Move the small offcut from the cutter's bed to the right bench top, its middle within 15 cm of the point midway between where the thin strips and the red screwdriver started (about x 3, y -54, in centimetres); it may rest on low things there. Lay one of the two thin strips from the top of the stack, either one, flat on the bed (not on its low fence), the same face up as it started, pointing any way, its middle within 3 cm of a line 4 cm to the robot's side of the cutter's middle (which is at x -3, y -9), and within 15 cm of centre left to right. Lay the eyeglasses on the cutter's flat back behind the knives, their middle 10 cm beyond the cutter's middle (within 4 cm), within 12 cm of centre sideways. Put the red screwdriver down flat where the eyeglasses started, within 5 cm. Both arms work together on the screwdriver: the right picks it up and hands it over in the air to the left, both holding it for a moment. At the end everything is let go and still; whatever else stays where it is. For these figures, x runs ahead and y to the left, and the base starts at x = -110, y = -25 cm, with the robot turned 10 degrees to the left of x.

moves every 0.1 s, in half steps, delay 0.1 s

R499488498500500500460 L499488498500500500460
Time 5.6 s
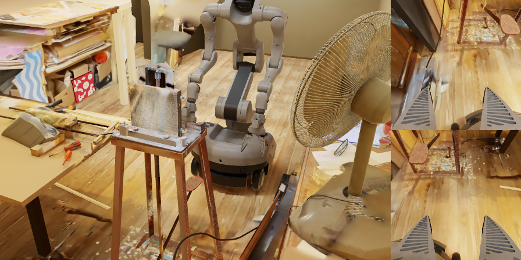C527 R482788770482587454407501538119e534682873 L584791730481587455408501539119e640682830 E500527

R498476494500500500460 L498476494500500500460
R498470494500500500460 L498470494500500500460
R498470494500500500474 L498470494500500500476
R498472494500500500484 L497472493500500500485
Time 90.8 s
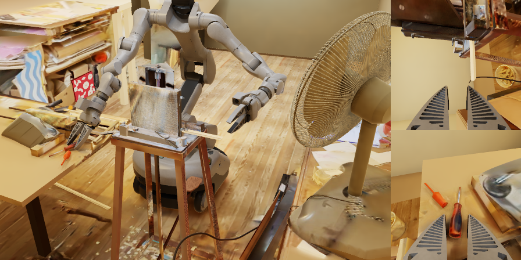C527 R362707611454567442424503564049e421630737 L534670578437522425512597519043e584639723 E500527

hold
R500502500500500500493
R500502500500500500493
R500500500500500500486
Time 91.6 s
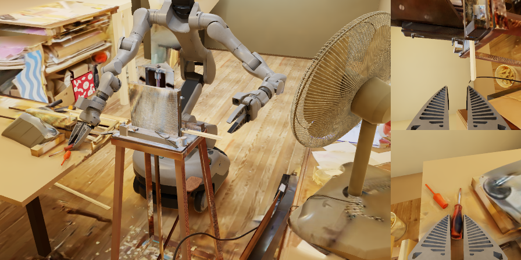C527 R362707610454567442424503564027e421630737 L534670578437522425512597519043e584639723 E500527

R501504502500500500486
R501502502500500500493
R501502502500500500493
R500504500502500499493
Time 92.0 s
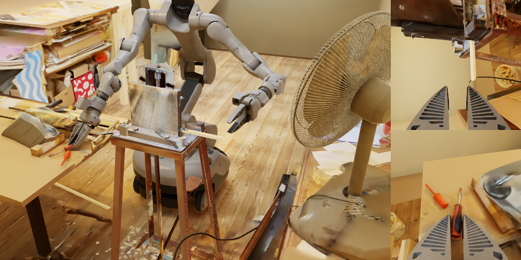C527 R362707611454567442424503564026e421631738 L534670578437522425512597519043e584639723 E500527

R500502500
Re497510504
Re496520506
R488502503
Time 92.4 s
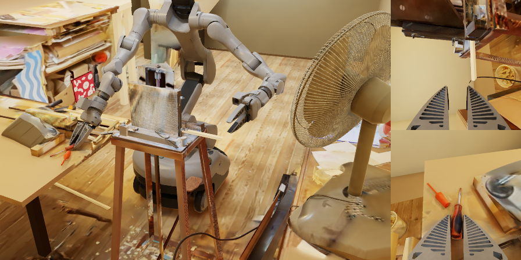C527 R363707610454567442423503564026e421629737 L534670578437522425512598519043e584639723 E500527

R495502503
hold
hold
R502498499e494516505
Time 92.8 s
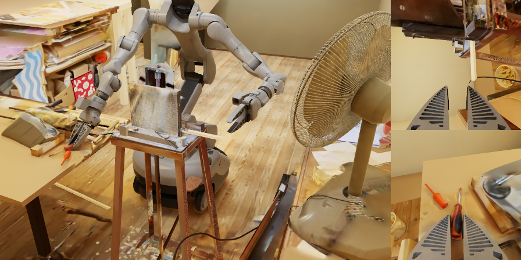C527 R362707611454567442424503565026e420631738 L534670578437522425512598519043e584639723 E500527

R508484498e490520507
R509462500500502496490e490518507
R512442501e488520508
R510428506e487524510
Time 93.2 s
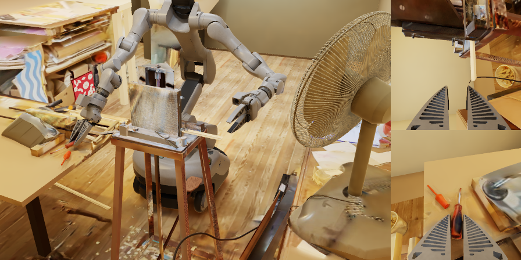C527 R364700611455569443424504565026e418634739 L534670578437522425512598519043e584639723 E500527

R506422513e486526513
R501424515498498501490e485524511
R492434515497498504490e489520510
R492458511e494516507
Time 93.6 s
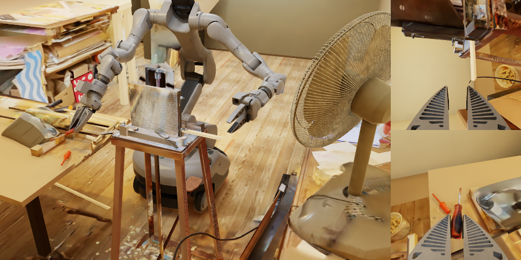C527 R365687614455568443424503564026e416637741 L534670578437522425512598519043e584639723 E500527

R495482504e497508504
R496494502
R496496500
R497496499
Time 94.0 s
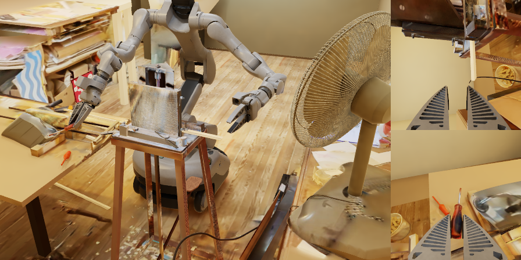C527 R364684615454568442423503564026e415638742 L534670578437522425512598519043e584639723 E500527

R497496499
R497496499
hold
hold
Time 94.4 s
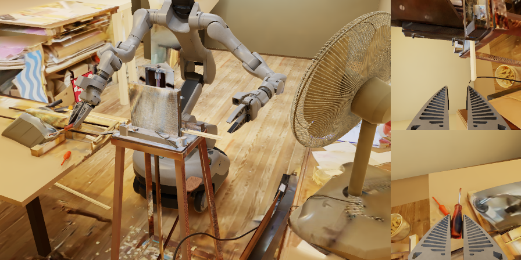C527 R364683615454568442423503564026e415638742 L534670578437522425512598519043e584639723 E500527

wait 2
R496500497498500501490e498504501
R491494491495498503490e498512505
R485486483489498505490e494520510
R477480475483498506490e490528516
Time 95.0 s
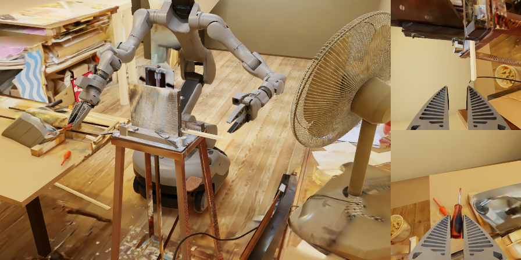C527 R363682614454566440423504563026e414640743 L534670578437522425512598519043e584639723 E500527

R470470470478494510490e489536523
R472460469476490514490e487544528
R476450469472488516490e486550535
R484438472469484519490e484554541
